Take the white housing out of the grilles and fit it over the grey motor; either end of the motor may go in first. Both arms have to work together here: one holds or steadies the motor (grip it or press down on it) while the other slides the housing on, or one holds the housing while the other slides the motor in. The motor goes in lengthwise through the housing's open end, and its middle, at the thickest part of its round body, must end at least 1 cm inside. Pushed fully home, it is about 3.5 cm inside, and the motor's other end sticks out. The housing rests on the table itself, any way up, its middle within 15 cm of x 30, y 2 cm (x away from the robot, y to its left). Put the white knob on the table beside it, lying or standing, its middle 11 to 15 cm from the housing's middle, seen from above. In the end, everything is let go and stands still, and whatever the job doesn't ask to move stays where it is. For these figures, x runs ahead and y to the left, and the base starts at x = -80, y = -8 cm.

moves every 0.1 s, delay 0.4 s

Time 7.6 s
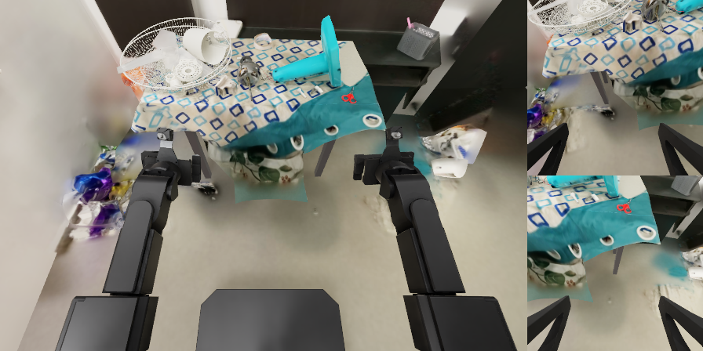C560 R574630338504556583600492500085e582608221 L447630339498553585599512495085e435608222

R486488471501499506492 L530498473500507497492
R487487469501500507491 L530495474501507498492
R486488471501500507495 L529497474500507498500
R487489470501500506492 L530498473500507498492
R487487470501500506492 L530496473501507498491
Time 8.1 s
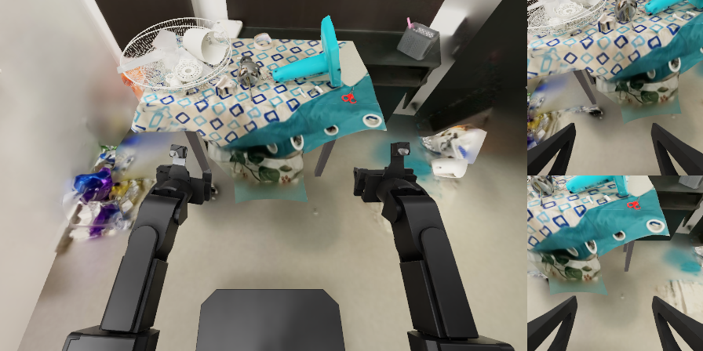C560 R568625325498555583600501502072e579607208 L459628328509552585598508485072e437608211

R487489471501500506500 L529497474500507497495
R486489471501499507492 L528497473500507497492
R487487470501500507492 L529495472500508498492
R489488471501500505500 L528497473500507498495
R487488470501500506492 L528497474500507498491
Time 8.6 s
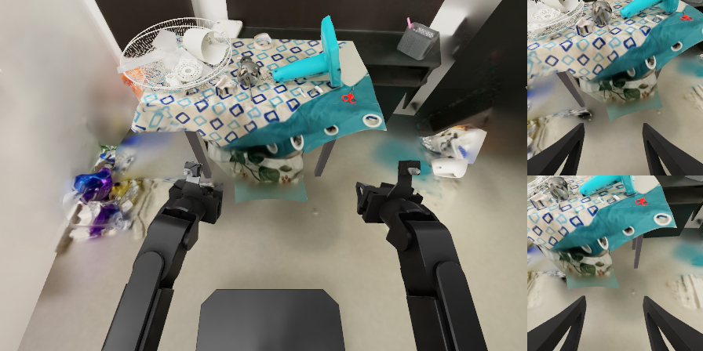C560 R562621312493554584599510502056e576605195 L471625316519551584597505475056e438606201

R487487472501500506492 L528497474500507498491
R487488472501500506500 L527496474500506498500
R490492483501500505500 L518499482499504498500
R492493486500500504491e502491486 L516498486500504498492
R492492487501500504491e503491487 L515498487500504499492
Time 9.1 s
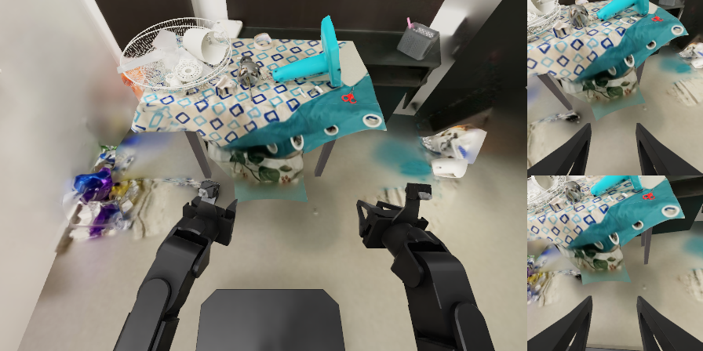C560 R558617300488553584598518503044e573600182 L481623306528549582594503466043e439604194

R490492484501498503500 L516500484499504499496
R494495485 L514500486500503499500
R495495489500499502500 L512500489500503499500
R494495491 L511500490499503498500
R494495491 L510500491499503499500
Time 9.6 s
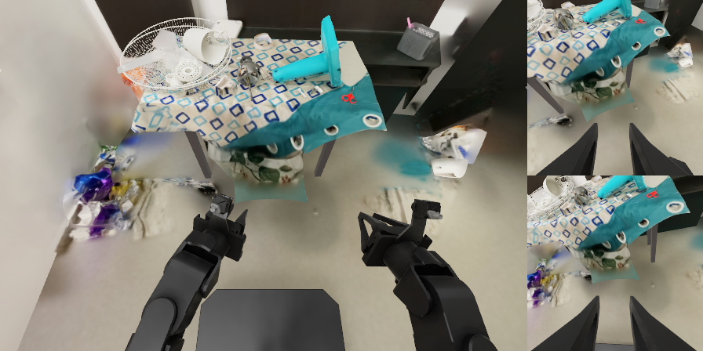C560 R554614291484551585597526502029e571595173 L489622298535548581591502459030e440602188

R494495491500499502500 L511500490
R494495491 L511500490500503499500
R495496493 L509501491
R495497495e505496496 L506501494
R496497497e505497497 L505501495
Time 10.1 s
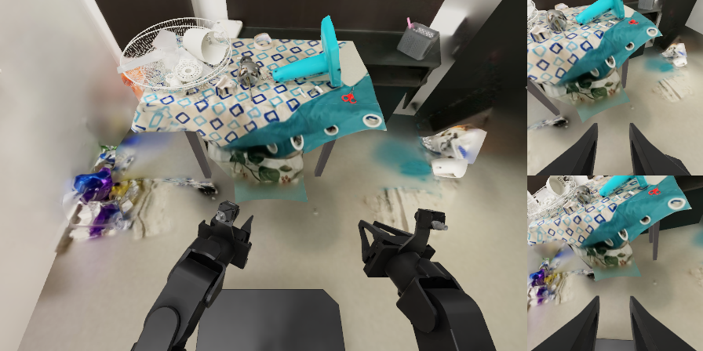C560 R553613287483551584596527503029e571592169 L492621295538547580590501457030e440601186

R496498497 L505501496
R498498497 L505502496
R498498497 L504502496
R499498498 L503502496
R499498499 L502501497
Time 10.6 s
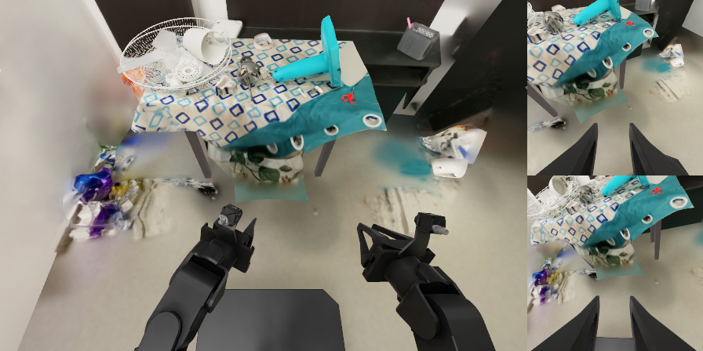C560 R551612285482551584596528503029e572591168 L493621293539546580590501456030e440601185

L502501499
hold
hold
B505498503
B509497505
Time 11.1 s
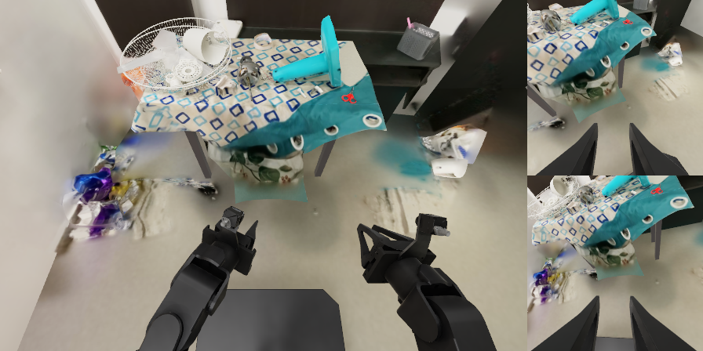C560 R551612285482551584596529503029e572591168 L494621292540547579589501455030e440601185

B514495506
B518494507
B520493507
B520493508
B520493508
B520493508
B520493508
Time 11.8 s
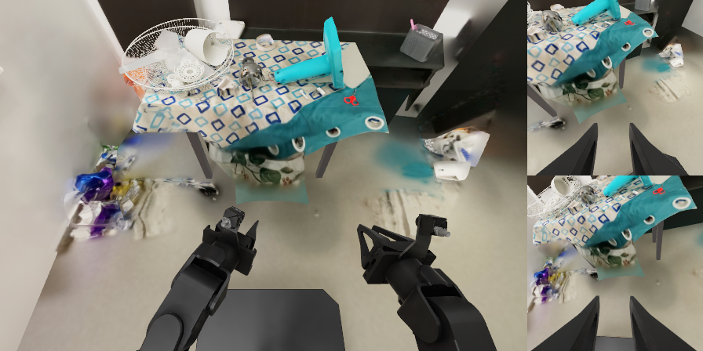C560 R551612286481551584596529504029e572591169 L494621294539547579589501455030e440601186

B520493507
B520493507
B520493508
B519493508
B519493508
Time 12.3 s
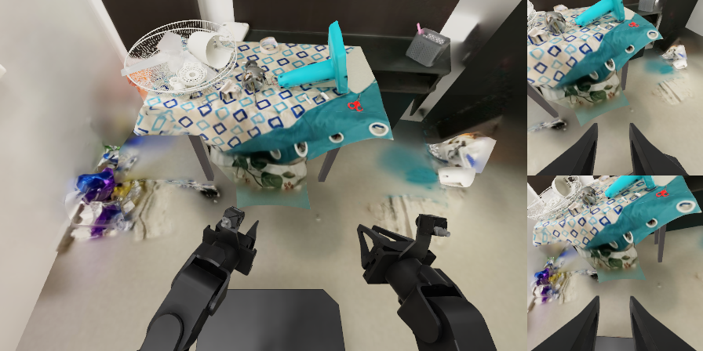C560 R549610285482551584596529503029e570589168 L492620293540547579589500455030e438599186

B519493507
B519493507
B520493508
B520492508
B520492508
